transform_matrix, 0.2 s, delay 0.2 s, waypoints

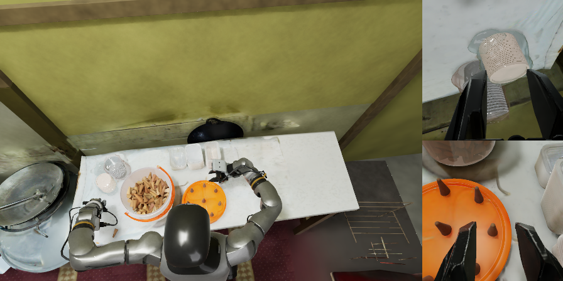R 316 -52 133, -1 77 -63, 100 1 -1, 31. L 216 418 116, 52 20 -83, -2 97 22, 30. Camera -88 -49 1114, 52 -1 -86, -1 -100 0
right matrix: 0.001 1.000 -0.011 0.316 0.635 0.008 0.773 -0.052 0.773 -0.008 -0.635 0.133; gripper: 0.031
left matrix: -0.854 -0.024 0.519 0.216 0.096 0.974 0.204 0.418 -0.511 0.224 -0.830 0.116; gripper: 0.030

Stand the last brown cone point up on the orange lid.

right matrix: -0.007 1.000 -0.016 0.316 0.633 0.017 0.774 -0.052 0.774 -0.005 -0.633 0.133
left matrix: -0.967 0.111 0.230 0.140 0.126 0.991 0.049 0.383 -0.222 0.076 -0.972 0.060; gripper: 0.031
